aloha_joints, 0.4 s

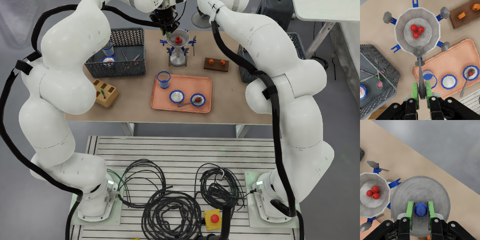R joints 46 30 -32 -76 26 126 -21, 733 -86 251, 36 24 -90, 55 -83 0, 20. L joints -6 16 -27 -83 9 104 -4, 584 88 270, 10 -4 -99, -48 -88 -1, 12. Camera -226 25 1047, 45 0 -89, 1 -100 1
[-0.113, 0.281, -0.465, -1.452, 0.161, 1.806, -0.074, 0.15, 0.808, 0.522, -0.551, -1.332, 0.454, 2.191, -0.374, 0.25]

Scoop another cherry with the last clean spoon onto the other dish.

[-0.148, 0.405, -0.451, -1.335, 0.201, 1.753, -0.082, 0.00, 0.808, 0.522, -0.551, -1.332, 0.454, 2.191, -0.374, 0.00]
